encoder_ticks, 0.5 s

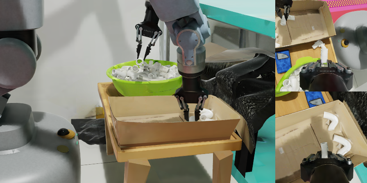R joints 33 56 -112 79 73 -21 -16, 513 -209 37, 14 18 -97, 92 -39 5, 19. L joints -44 -73 99 -85 -54 30 56, 402 29 178, -28 -11 -95, -93 26 24, 19. Camera 186 -1129 477, 16 93 -33, 98 -17 0
2428,2685,774,2950,2879,1804,1871,19,1543,1221,3170,1086,1434,2386,2686,19

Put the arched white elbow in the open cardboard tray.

2425,2686,774,2946,2879,1806,1871,8,1533,1211,3187,1089,1420,2376,2678,4
